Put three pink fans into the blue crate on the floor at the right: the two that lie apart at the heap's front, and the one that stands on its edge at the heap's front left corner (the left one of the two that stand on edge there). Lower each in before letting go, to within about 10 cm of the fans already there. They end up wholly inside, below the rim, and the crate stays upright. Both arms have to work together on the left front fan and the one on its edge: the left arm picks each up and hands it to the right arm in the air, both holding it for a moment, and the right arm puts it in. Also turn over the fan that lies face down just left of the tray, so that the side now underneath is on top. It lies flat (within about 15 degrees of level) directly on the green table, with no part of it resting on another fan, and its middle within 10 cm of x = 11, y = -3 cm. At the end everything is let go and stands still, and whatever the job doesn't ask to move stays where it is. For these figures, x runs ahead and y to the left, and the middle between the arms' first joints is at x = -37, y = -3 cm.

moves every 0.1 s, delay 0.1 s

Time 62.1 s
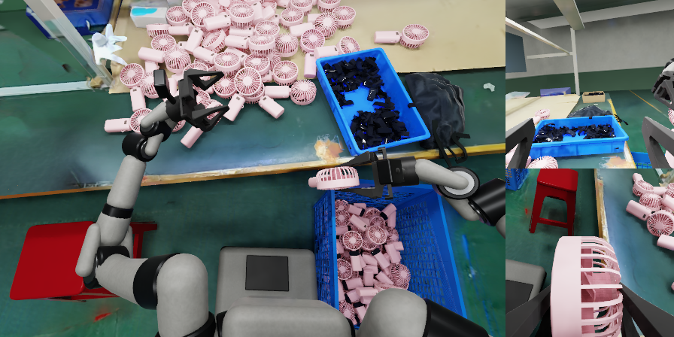C568 R542621294412548506490471595047e605574207 L481604341592464513517507402089e412642249

R508504499 L501501502501499498500
R507503499502501498490 L501501502
R507504499 L501501502
R506503499502501498490 L501501503500499498500
R506503499 L501501502
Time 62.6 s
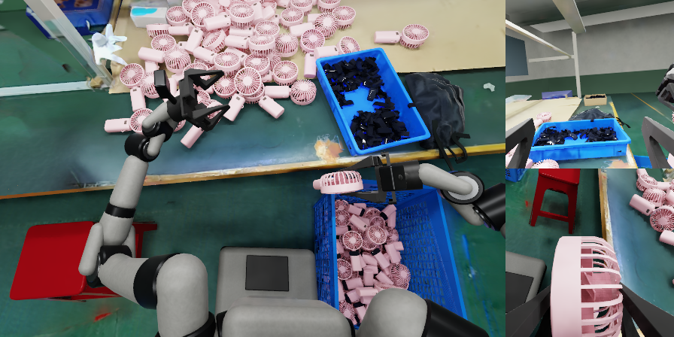C568 R545623292414551506489470595047e604573205 L481604342592462514518507402089e413643250

R506502500502501499490 L502500501501500498500
R505502501e501505496
R504501502e502505497
R503498504
R502498503
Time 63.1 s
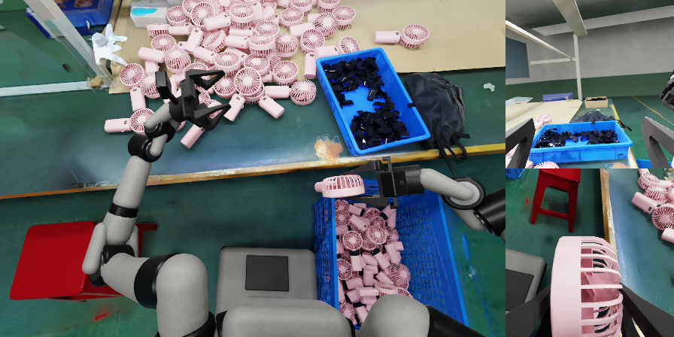C568 R546624291414551507489468594047e603574203 L482604342591460514518507402089e414644250

R503500503
R503500503
R503500503
R501500502
hold
